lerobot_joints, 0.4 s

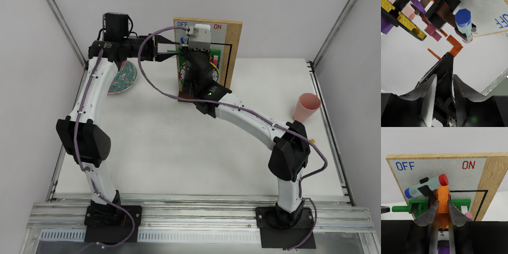R joints 48 112 104 15 55 -6, 456 0 388, 99 -12 6, -12 -99 -1, 13. L joints -10 110 119 -44 47 -97, 445 80 385, 42 -82 -39, 65 -3 76, 25. Camera -169 18 962, 49 2 -87, 1 -100 -1
{"right_j1.pos": 48.4, "right_j2.pos": 111.8, "right_j3.pos": 103.7, "right_j4.pos": 14.9, "right_j5.pos": 55.5, "right_j6.pos": -5.7, "right_grip.pos": 15, "left_j1.pos": -9.8, "left_j2.pos": 109.7, "left_j3.pos": 119.0, "left_j4.pos": -44.0, "left_j5.pos": 47.0, "left_j6.pos": -97.5, "left_grip.pos": 28}

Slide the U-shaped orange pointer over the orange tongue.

{"right_j1.pos": 48.7, "right_j2.pos": 112.3, "right_j3.pos": 100.8, "right_j4.pos": 18.0, "right_j5.pos": 56.2, "right_j6.pos": -6.2, "right_grip.pos": 0, "left_j1.pos": -9.8, "left_j2.pos": 109.7, "left_j3.pos": 119.0, "left_j4.pos": -44.0, "left_j5.pos": 47.0, "left_j6.pos": -97.5, "left_grip.pos": 29}
